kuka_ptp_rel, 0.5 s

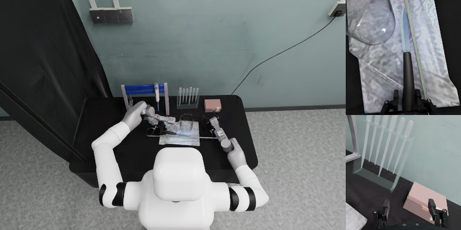R joints 12 35 -27 -80 16 -7 -2, 590 -218 98, 94 33 -11, 35 -87 36, 70. L joints -70 27 84 -59 -13 13 -64, 497 90 26, -2 -42 -91, -99 16 -5, 32. Camera -136 5 1222, 54 2 -84, 3 -100 0

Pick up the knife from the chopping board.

L: PTP_REL {A1 -0.30, A2 -0.45, A3 -0.05, A4 0.59, A5 -0.04, A6 -0.10, A7 -0.27}
L: GRIP(30.8)
